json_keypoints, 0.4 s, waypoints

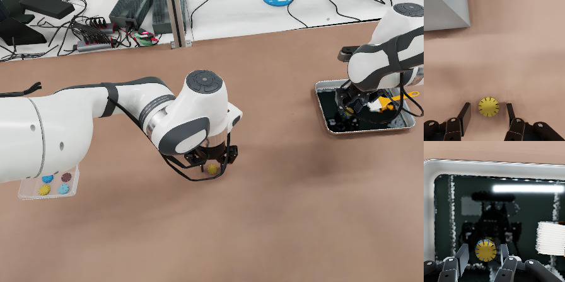R 591 -500 22, 0 3 -100, 2 -100 -3, 48. L 450 -53 18, 0 0 -100, -8 -100 0, 50. Camera 57 -42 799, 52 -2 -85, -11 -99 -4
{"right": {"points": [591.0, -503.4, 141.9, 590.5, -465.8, 23.0, 591.7, -533.8, 21.0]}, "left": {"points": [450.2, -53.2, 138.2, 447.4, -88.4, 18.3, 453.0, -18.3, 18.2]}}

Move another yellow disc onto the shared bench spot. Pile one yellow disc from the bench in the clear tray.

{"right": {"points": [591.0, -503.2, 141.9, 590.6, -469.9, 22.8, 591.6, -529.7, 21.1]}, "left": {"points": [451.6, -52.8, 131.9, 449.0, -82.9, 12.0, 454.2, -23.0, 11.9]}}
